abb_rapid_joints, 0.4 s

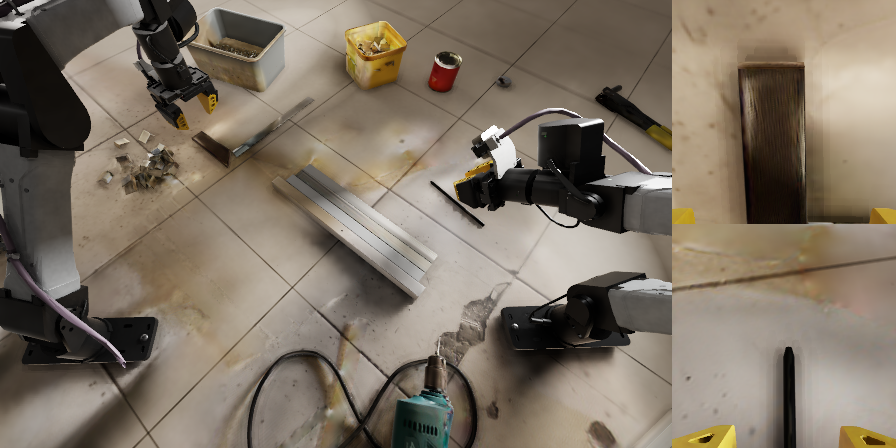R joints 16 66 20 3 -17 -14, 271 -271 73, 59 47 -65, 61 -79 -2, 33. L joints -13 139 130 -82 0 -62, 455 292 81, -1 0 -100, 76 -65 -1, 57. Camera -82 -1 552, 48 -2 -88, -3 -100 1
T_ROB_R: MoveAbsJ [15.9,65.7,20.0,2.6,-16.6,-13.9], vmax, fine, tool0;
T_ROB_R: g_MoveTo 32.8;
T_ROB_L: MoveAbsJ [-13.5,138.7,130.3,-82.3,0.5,-62.4], vmax, fine, tool0;
T_ROB_L: g_MoveTo 57.0;

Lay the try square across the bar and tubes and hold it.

T_ROB_R: MoveAbsJ [15.8,65.4,19.9,2.6,-16.2,-13.9], vmax, fine, tool0;
T_ROB_R: g_MoveTo 33.5;
T_ROB_L: MoveAbsJ [-13.5,138.7,130.5,-82.5,0.5,-62.4], vmax, fine, tool0;
